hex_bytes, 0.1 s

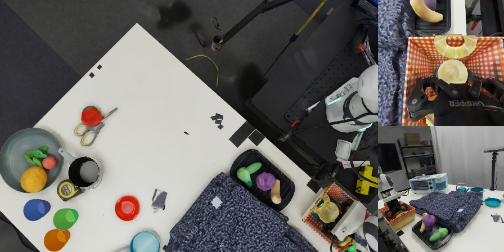R 520 1184 -161, -33 90 29, 67 0 74, 88. Camera 1215, 0 99 14, 100 0 0

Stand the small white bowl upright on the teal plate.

8028027C2800800800000
